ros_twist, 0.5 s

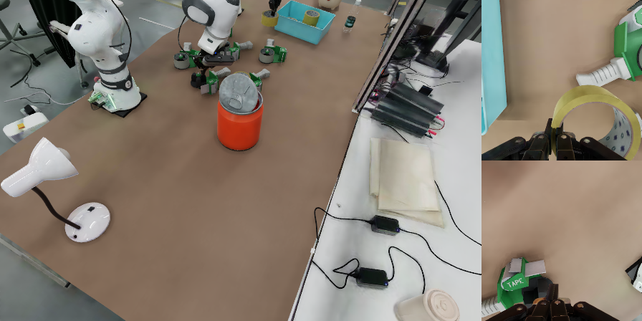R 313 -338 173, -34 1 -94, -60 -77 21, 0. L 359 356 158, 0 0 -100, -7 -100 0, 8. Camera 850 -1141 863, -22 54 -81, 89 45 6

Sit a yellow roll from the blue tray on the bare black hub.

right_twist: {linear: {x: -0.109, y: 0.023, z: -0.056}, angular: {x: 0.36, y: 0.14, z: 0.35}}
right_gripper: {position: 0.000}
left_twist: {linear: {x: -0.038, y: -0.140, z: -0.010}, angular: {x: 0.00, y: 0.00, z: 0.06}}
left_gripper: {position: 0.000}
